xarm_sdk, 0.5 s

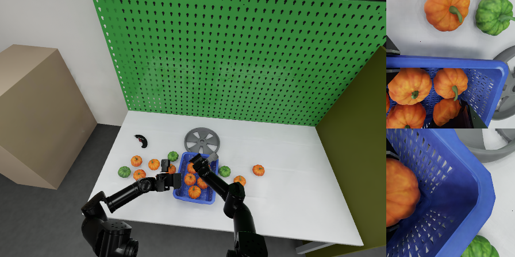R 602 -82 38, 37 -17 -91, -73 -67 -17, 76. L 469 98 103, 47 -39 -79, -7 -91 41, 16. Camera -78 -29 1280, 64 4 -76, 10 -99 3
right.set_servo_cartesian([602.2, -81.9, 37.5, -169.2, -21.8, -51.5])
right.set_gripper_position(601)
left.set_servo_cartesian([469.2, 98.2, 103.4, 152.9, -27.1, 9.0])
left.set_gripper_position(123)

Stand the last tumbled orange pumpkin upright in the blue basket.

right.set_servo_cartesian([600.7, -79.4, 32.0, -169.4, -21.5, -51.1])
right.set_gripper_position(291)
left.set_servo_cartesian([469.2, 98.3, 103.4, 152.9, -27.2, 9.1])
left.set_gripper_position(0)
